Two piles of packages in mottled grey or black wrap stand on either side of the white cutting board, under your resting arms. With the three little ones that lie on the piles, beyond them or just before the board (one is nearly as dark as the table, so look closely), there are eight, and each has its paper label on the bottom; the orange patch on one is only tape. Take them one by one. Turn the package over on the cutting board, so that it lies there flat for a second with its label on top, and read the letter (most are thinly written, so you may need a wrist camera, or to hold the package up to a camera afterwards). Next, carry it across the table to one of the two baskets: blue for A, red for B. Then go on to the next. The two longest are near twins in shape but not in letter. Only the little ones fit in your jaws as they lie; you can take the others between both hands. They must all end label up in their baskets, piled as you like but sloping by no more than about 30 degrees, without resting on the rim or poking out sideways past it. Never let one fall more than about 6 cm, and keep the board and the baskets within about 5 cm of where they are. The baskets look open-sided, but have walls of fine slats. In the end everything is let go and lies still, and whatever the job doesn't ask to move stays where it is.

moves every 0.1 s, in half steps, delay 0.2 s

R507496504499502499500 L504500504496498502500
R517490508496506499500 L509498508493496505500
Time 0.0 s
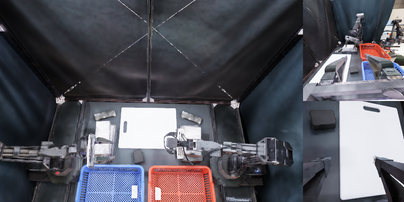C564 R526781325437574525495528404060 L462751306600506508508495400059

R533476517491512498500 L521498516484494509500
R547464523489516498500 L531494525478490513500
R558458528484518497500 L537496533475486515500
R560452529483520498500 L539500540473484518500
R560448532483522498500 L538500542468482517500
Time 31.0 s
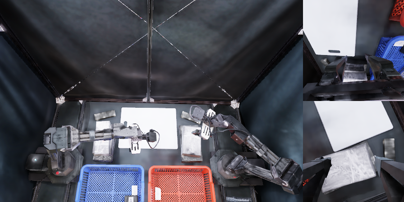C564 R563759341456588518462500408060 L480788326495600504511505401059

L469516580499496504500
L465518578
L463520574499496504500
L460520574
L456520573500496503500
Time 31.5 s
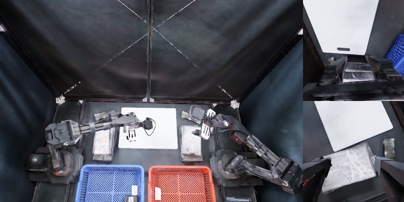C564 R563759341456588518462500408060 L475791343493600504514505401059

L453522571500496503500
L451522569499496504500
L450524568
L447526565497496503500
L444526563
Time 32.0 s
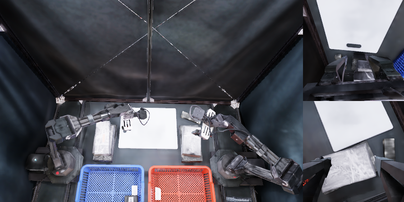C564 R563759341456588518462500408060 L466795358491600503517505401059

L444528560497496503500
L445526555
L447528547497498503500
L458522535
L465522527497498503500
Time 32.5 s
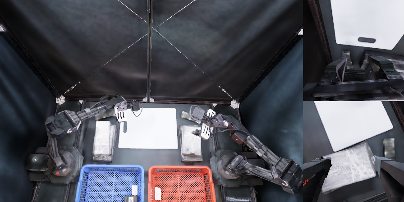C564 R563759341456588518462500408060 L455800371490599502519504402059

L473518521
L473516518
L475514515
L480512514499498501500
L485508511
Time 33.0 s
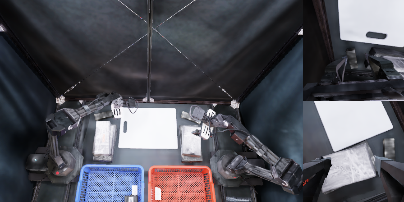C564 R563759341456588518462500408060 L449803377489599501520503402059

L486508509
L485508511
L485510511
L484510509
L490506505
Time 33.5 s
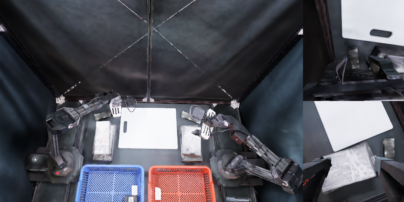C564 R563759341456588518462500408060 L446805379488599501521503402059

L493504502
L493504502
L494504500
L494504500
L497502500
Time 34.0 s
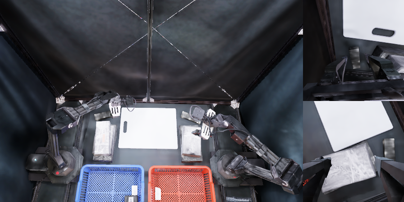C564 R563759341456588518462500408060 L445805380488599501521503402059

L496502502
hold
hold
hold
hold
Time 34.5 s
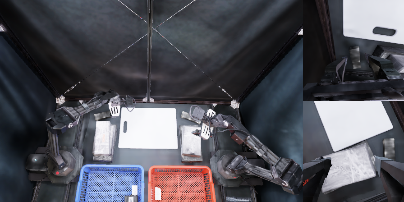C564 R563759341456588518462500408060 L444806380488599500521503402059

hold
L500504500497500500500
L500510500
L497520503496496502500
L497526503497494503500
L499520504499494501500
L500516506499494501500
L500514506499494501500
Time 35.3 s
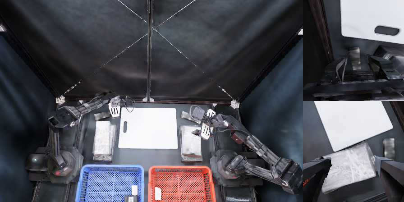C564 R563759341456588518462500408060 L443810380486599497522501402059

L500514506499494501500
L502512507
L503506508
L503508508500494500500
L502510510500494500500
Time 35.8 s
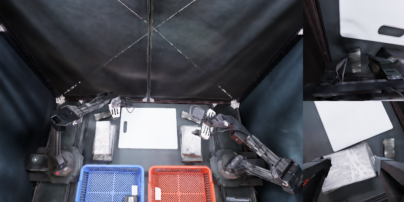C564 R563759341456588518462500408060 L443813380484599495523499403059

L503504508
L503500505
L506496505501498499494
L506496505501498499494
L504496504501496499488
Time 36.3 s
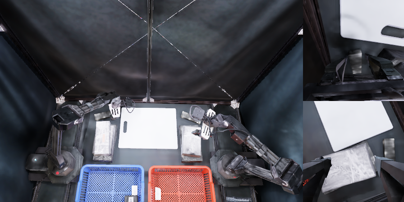C564 R563759341456588518462500408060 L442815380484598494525498403058

L505494507503496497488
L503496503501498499488
L504498501501500499488
L503496503501500499488
L501498501500500500494
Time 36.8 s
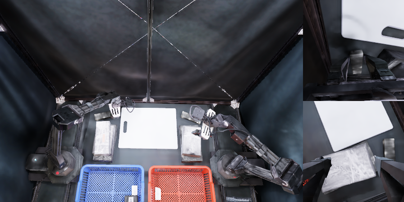C564 R563759341456588518462500408060 L442815380484599494526499403041

L503496503501500499494
L501498501500500500494
L500498500500500500504
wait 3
L500490500
L501480499
L508458500504498496500
L516436501508498491500
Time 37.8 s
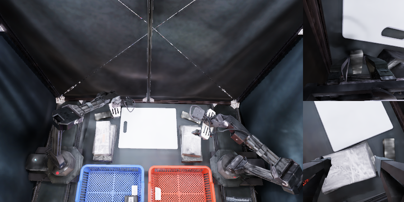C564 R563759341456588518462500408060 L443815381484599494526498403041

L530424500512496484500
L541420499513494479500
L551420497517494475500
L558424495520494472500
L565426494523494472500
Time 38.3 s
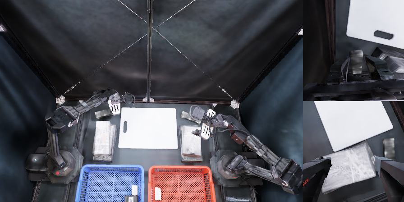C564 R563759341456588518462500408060 L446802381493600500531502405041

L563434490521494471500
L566438489522494469500
L569442489524492468500
L572444489525492466500
L573446490525492463500
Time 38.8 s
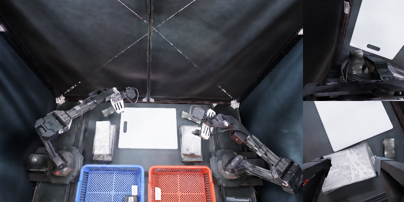C564 R563759341456588518462500408060 L459787382514598517539510409041

L573454490525492463500
L575454492528490463500
L574462489528492463500
L577464489531494463500
L573474490528494466500
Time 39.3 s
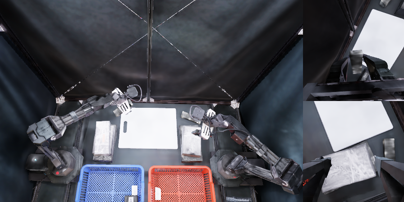C564 R563759341456588518462500408060 L474777381537585537552514416041

L570476491528494469500
L563484490525496472500
L558492490524498476500
L552500490523502480500
L549508490522502485500
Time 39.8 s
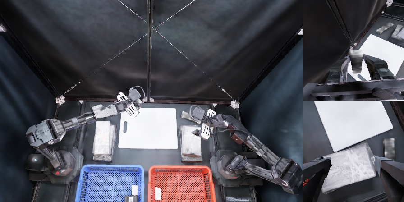C564 R563759341456588518462500408060 L488770381552564556566512426041

L546514488521504489500
L546518488521504489500
L553522486523502486500
L556524486526500486500
L563528487530498481500
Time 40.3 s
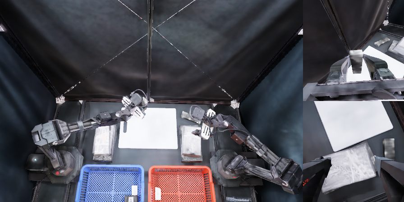C564 R563759341456588518462500408060 L497769381559546567573507432041

L567530488533496478500
L571536486533494476500
L573534488532494470500
L567542485528494472500
L559550483527494476500
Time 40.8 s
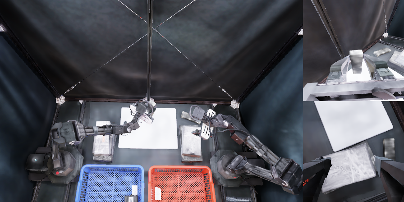C564 R563759341456588518462500408060 L509776381560521578579504438041

L535552475520496483500
L515552465516498488500
L493544448508502494500
L477536439
L466534427497504506500
